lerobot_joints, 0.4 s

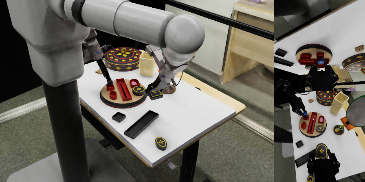R joints 88 73 -128 -112 43 14 25, 313 -192 121, 12 52 -85, 97 -23 0, 52. L joints -29 42 79 -122 81 -32 -71, 258 72 70, 32 -13 -94, 37 93 0, 26. Camera -359 -932 783, 51 66 -55, 79 -61 0
{"right_j1.pos": 87.8, "right_j2.pos": 72.7, "right_j3.pos": -128.5, "right_j4.pos": -111.9, "right_j5.pos": 42.5, "right_j6.pos": 14.2, "right_j7.pos": 25.1, "right_grip.pos": 74, "left_j1.pos": -29.4, "left_j2.pos": 42.2, "left_j3.pos": 79.2, "left_j4.pos": -121.8, "left_j5.pos": 80.6, "left_j6.pos": -31.9, "left_j7.pos": -71.2, "left_grip.pos": 38}

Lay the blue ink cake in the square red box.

{"right_j1.pos": 87.8, "right_j2.pos": 72.7, "right_j3.pos": -128.5, "right_j4.pos": -111.9, "right_j5.pos": 42.5, "right_j6.pos": 14.2, "right_j7.pos": 25.1, "right_grip.pos": 15, "left_j1.pos": -30.7, "left_j2.pos": 42.2, "left_j3.pos": 81.3, "left_j4.pos": -121.4, "left_j5.pos": 80.7, "left_j6.pos": -30.7, "left_j7.pos": -70.6, "left_grip.pos": 0}
